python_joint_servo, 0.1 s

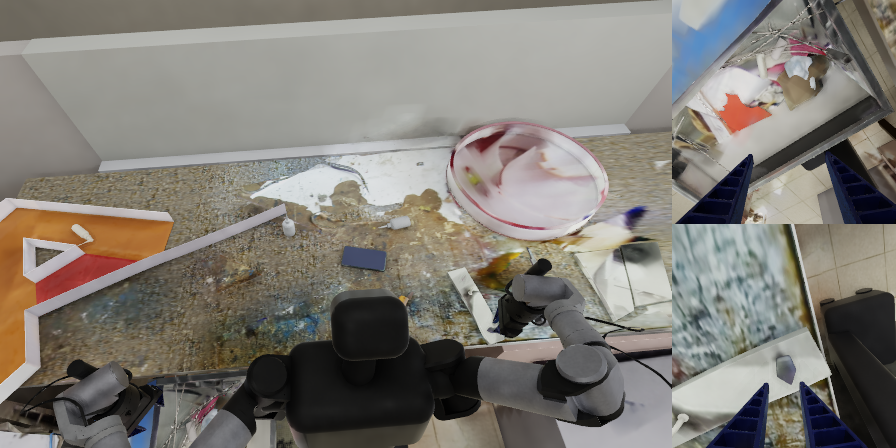R joints -56 -145 71 -124 -127 60 6, 160 -454 48, 2 -1 -100, -97 26 -2, 27. L joints 89 55 84 -111 110 91 68, -4 548 68, -1 0 -100, 81 -58 -1, 64. Camera -183 46 1166, 57 -3 -82, -8 -100 -2
right.servo_j([-0.981, -2.527, 1.238, -2.166, -2.211, 1.054, 0.112])
right.gripper.move(0.027)
left.servo_j([1.552, 0.956, 1.467, -1.942, 1.911, 1.586, 1.191])
left.gripper.move(0.064)

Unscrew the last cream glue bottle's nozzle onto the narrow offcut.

right.servo_j([-0.976, -2.518, 1.251, -2.172, -2.200, 1.037, 0.115])
right.gripper.move(0.028)
